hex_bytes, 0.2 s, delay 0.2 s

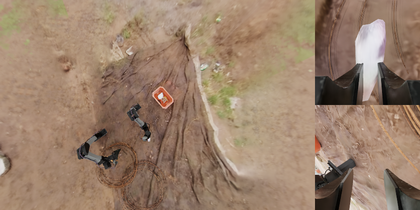R -522 1324 -362, 69 66 28, -64 75 -19, 38. L -115 1344 -201, 14 52 -84, -97 25 -1, 15. Camera 1497, 0 98 20, 100 0 0

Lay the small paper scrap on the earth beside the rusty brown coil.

6EB75A83B8837059F683F985A8183F6C4966996FFF
